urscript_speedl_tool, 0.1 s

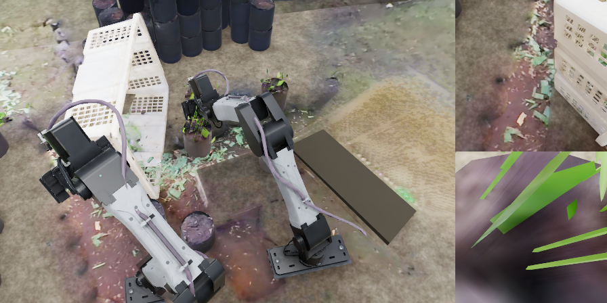R -95 1022 879, -25 71 66, 93 0 36, 73. L -315 703 436, -50 71 50, 70 -1 71, 94. Camera 1084, 0 83 56, 100 0 0

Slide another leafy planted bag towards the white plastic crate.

speedl(in_tool([-0.003, -0.004, 0.000, 0.00, 0.00, 0.00]), a=5) # right
rq_move(76) # right
speedl(in_tool([0.000, 0.000, 0.000, 0.00, 0.00, 0.00]), a=5) # left
rq_move(1) # left
